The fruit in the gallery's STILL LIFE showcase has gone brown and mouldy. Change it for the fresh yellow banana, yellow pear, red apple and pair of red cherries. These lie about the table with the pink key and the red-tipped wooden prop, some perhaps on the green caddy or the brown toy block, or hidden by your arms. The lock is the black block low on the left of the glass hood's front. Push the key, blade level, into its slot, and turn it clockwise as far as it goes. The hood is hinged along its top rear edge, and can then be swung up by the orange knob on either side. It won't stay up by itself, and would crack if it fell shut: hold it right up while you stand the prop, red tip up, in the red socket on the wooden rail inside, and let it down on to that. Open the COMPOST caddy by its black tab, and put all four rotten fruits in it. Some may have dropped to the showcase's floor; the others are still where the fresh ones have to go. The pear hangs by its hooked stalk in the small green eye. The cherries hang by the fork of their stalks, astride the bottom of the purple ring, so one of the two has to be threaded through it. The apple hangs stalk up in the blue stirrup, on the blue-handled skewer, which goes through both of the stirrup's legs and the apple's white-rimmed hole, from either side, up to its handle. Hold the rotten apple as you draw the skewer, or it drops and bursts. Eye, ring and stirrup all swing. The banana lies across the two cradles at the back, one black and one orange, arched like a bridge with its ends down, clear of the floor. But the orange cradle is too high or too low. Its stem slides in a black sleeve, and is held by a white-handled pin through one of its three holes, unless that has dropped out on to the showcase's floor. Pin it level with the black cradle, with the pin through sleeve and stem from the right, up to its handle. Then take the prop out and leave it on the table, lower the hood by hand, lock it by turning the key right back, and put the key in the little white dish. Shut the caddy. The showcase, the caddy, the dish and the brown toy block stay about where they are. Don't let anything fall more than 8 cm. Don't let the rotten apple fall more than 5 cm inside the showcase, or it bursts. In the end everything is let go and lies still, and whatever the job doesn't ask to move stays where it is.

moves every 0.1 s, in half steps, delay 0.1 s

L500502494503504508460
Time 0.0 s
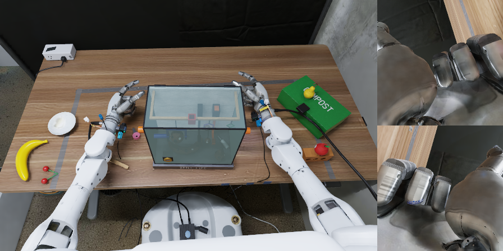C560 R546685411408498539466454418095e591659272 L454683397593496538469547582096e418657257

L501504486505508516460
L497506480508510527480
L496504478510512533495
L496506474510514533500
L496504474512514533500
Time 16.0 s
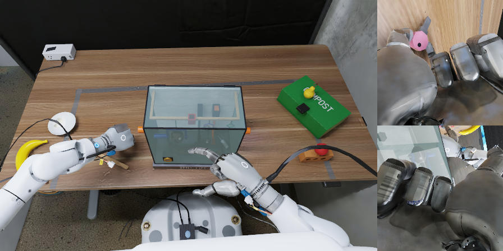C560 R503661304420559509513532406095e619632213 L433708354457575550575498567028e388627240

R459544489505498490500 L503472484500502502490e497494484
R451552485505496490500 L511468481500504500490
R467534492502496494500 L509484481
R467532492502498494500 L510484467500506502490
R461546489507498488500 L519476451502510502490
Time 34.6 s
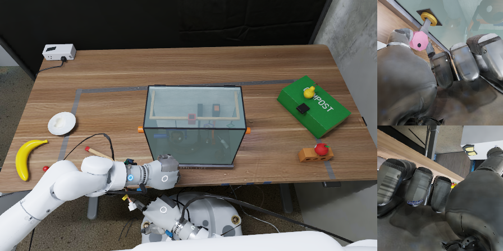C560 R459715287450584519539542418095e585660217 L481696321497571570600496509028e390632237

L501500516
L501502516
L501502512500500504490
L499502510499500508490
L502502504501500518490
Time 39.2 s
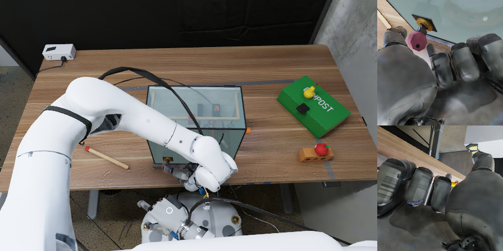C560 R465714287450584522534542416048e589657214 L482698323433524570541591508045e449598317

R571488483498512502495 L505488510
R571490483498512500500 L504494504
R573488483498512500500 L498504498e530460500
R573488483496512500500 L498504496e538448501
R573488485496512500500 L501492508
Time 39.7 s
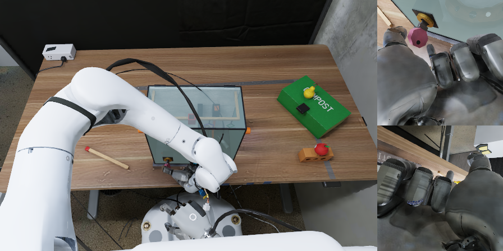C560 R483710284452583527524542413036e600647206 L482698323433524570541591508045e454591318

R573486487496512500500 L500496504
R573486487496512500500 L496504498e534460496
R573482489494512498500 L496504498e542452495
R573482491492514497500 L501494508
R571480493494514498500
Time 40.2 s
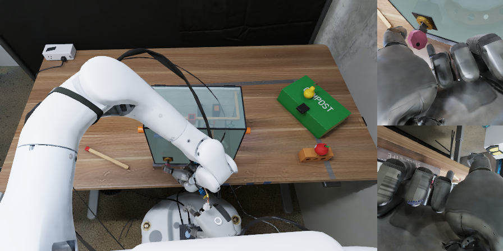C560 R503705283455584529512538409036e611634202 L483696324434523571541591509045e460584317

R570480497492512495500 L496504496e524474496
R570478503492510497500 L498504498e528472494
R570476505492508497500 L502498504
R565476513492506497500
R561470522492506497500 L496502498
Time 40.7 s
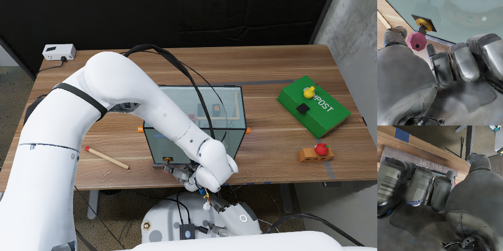C560 R520699285460587528504532405036e620621202 L482697324434523571541591509045e463581317

R558468528494504498500
R550466532494502500500 L511496489
R543462539494502500500 L522494477e528492494
R539458543494502500500 L528492472e533492492
R537458543494502500500 L528492472
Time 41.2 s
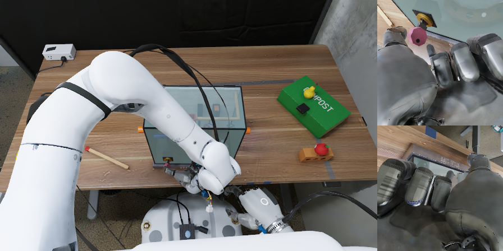C560 R533690295461589524500526404036e627609207 L485696320433523570541591509045e465580316

R537460545494502500500 L526492472
R537458547494502500500 L526492470
R537456551494502500500 L504502478499498490500
R536456553496502500500 L479512486497496482500
R536456555496502498500 L458512495495492482500
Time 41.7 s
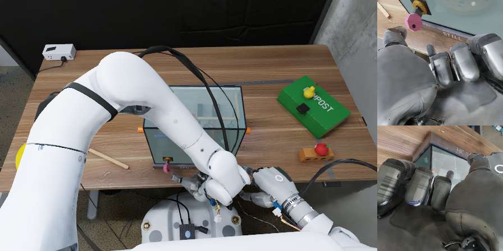C560 R540681306461590519498520402036e629602207 L489695315434526571545589509045e467579316

R536456555496502500500 L456508499498490478500
R534454557498502500500 L452508499500488476500e416470502
R536454557498502500500 L448506496498486476500e412472498
R534454559496502500500 L450500502502486476500
R534454561496500500500 L451494507504486476500
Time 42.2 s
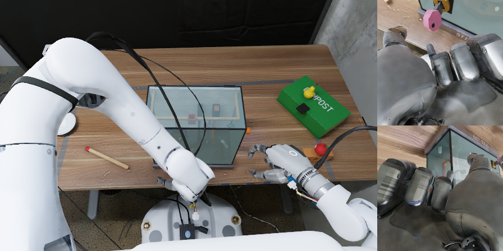C560 R550671319460591514496513401036e630601209 L477698314436542565563577513045e445573316

R534454563498500500500 L452494503502486476500
R525456566498500500500 L453490507506484476500
R515458569496498502500 L455488509508482478500
R511458569494498502500 L458488505508482478500
R486474563492496499500 L459488507509480481500
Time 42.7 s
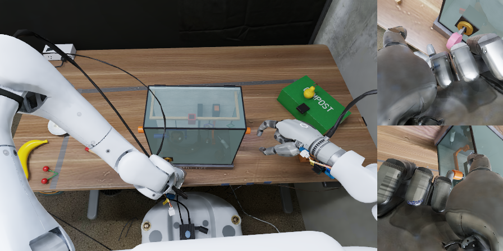C560 R555663333458591508495507400036e632604217 L467697315438550560573564523045e426569311

R456490557490492501500 L459488507511478481500
R445500544490490501500 L465490508511480483500e417512452
R470500524496494500500 L462496505515476483500e412530444
R489498507 L457502509520472479500
L454516503520470479500
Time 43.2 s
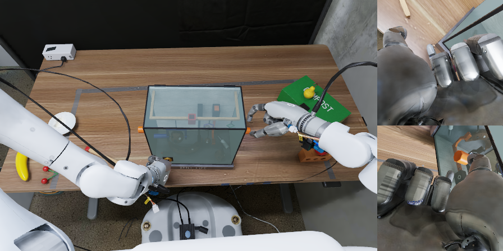C560 R548661343458591500500500400036e635604235 L457695318436552557577547543045e407572300

L455522507521470481500e423572428
Re498516496 L457528507521470483500e426584419
Re496518496 L452536503519466483500
R500496502 L454538505517466483500
L455538507517470485500e463580423
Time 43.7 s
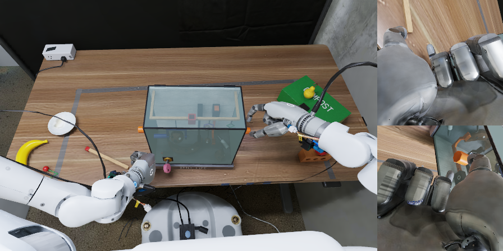C560 R548661343457590500500500400036e635605234 L448699324431550552569523569045e391588285

L472528500509482491500e469558430
L469532492505478492500
L475524506511478493500
L481524507511482493500e500552478
Re496516496 L491526489502490496500e496536476
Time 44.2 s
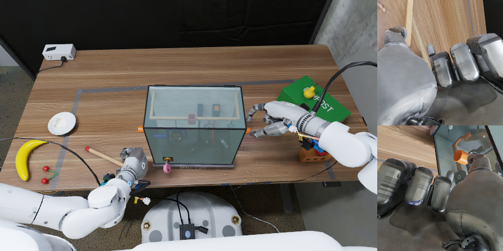C560 R548661343457590500500500400036e635606234 L441703330426550546555506583045e387602275

Re496518496 L491524487500490496500
L492522493502490496500
L496518502506490496500
L500520500504492496500
L502522498504492496500
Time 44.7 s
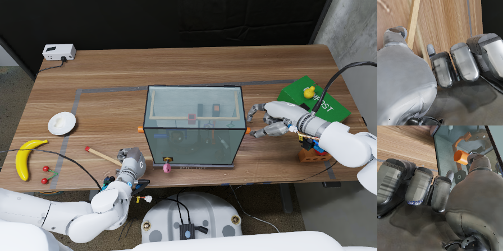C560 R548660343457590500500500400036e635608234 L439706330424550541547500588045e388609274

L500518500504492498500
L502516496502496498500
L504510494e501514490
Re498512498 L504506496e497508490
Re498512498 L500504494
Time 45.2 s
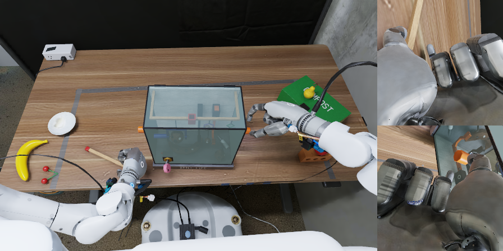C560 R548661343458591500500500400036e634608233 L439708331423550539544497590045e390613275

L500504494
hold
hold
hold
hold
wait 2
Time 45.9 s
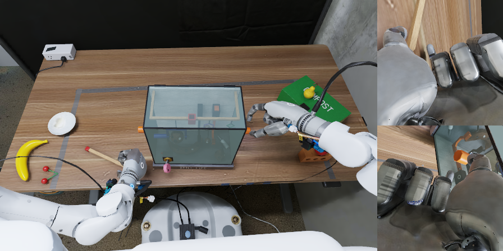C560 R548661343457590500500500400036e634609233 L439709331423550539544497590045e390613274

L485510509502498498477
L473518516502498496477
L469518512502496498493
L473512508
L479514507
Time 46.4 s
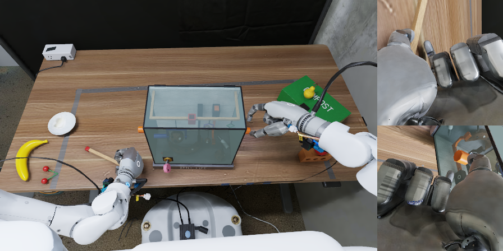C560 R548661343457590500500500400036e634609233 L435711333424551539543495590023e389613273

L479512509
L483510507
L486508505
L486508505
L484508505
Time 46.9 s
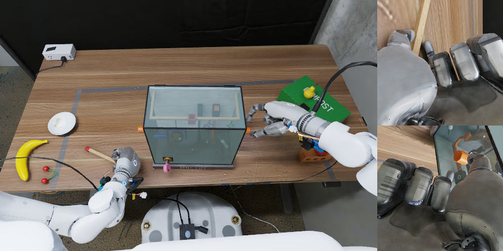C560 R548661343457590500500500400036e634609233 L432714335424551539543494590023e389613272

L484508505
L488506505
L492502503
L496502502
L496502502
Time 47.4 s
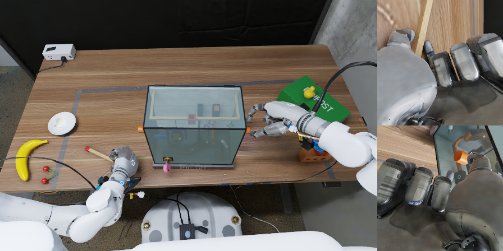C560 R548661343457590500500500400036e634609233 L430715335424551539543494590023e389613272

L496500502
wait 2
L498502500502500500476
L498502500502500500476
L502500498500500498494
L504500498500500498494
L502500500500500500494
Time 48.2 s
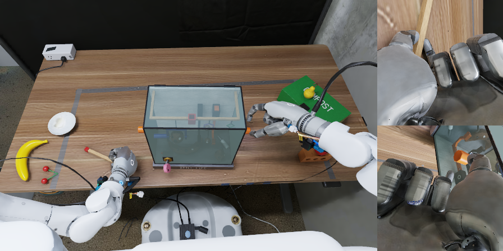C560 R548661343457590500500500400036e634609233 L429715336424551539542494590009e389613271

hold
hold
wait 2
R490516499 L500480500
R482530501 L502462500
R484524499 L498466506
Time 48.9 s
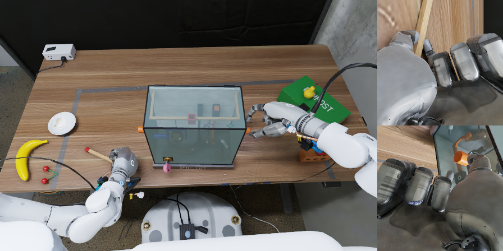C560 R547662343457590500500500400036e634609234 L430714335424551539543495590009e388612271

R488522499 L495466510
R490522501 L496468504
R488524499e497518508 L498466506
R490520501e496522506 L497470508
R494508504 L498480506e500484506
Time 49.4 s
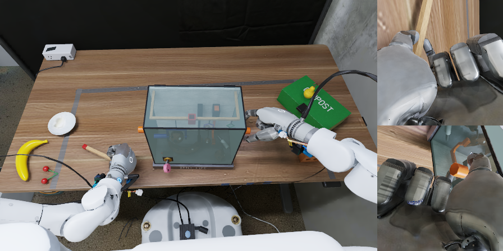C560 R544669343458591500500499400036e634610237 L430707335424551539543495590009e386608268

R498504502 L498490504e501490512
R500510502 L501492508
R500514502 L501494508
R498516500e496520498 L500498504
R498514500e494524496
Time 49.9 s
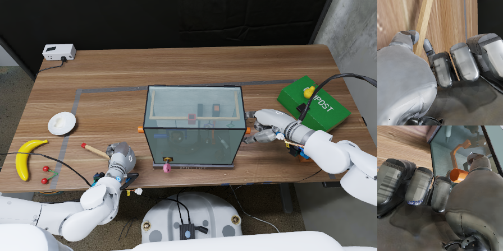C560 R543672343458591500500500400036e634612237 L430705335423551539542494590009e386606269

R498504502
hold
hold
hold
hold
R500500500500500500465
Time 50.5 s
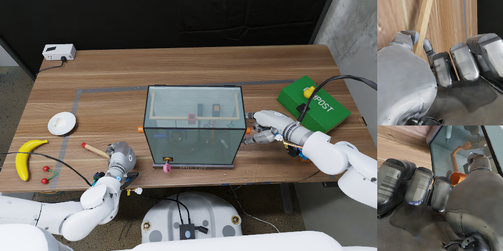C560 R543672343457591500500500400036e633615237 L430705336423551539542494590009e386606269

R500500500500500500465
R500500500500500500495
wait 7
R498496498
R496490494
R497488492502500500500
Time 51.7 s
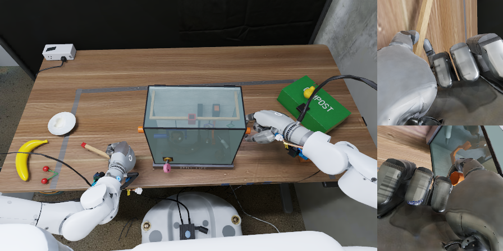C560 R543672343457590500500500400000e633615236 L430705336423551539542494591009e386606269

R497488492
R497484492504500500500
R497482490e494514477
R497480490e494514477
R495480492504500500500
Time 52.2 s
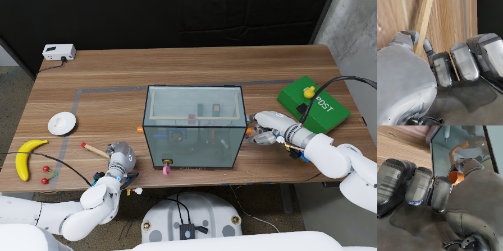C560 R543670341458591501499501400000e632616233 L430705336423551539542494591009e386606269

R495478492
R495478492
R495476492504498502500
R495476492506498502500
R495476492
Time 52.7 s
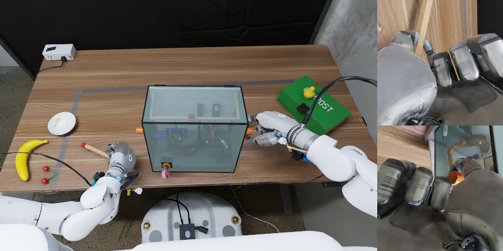C560 R543666338458591503499503400000e632617229 L430705336423551539542494591009e386606269

R494474494
R496474494506498500500
R496474496506500500500
R494474496
R494472496506498500500
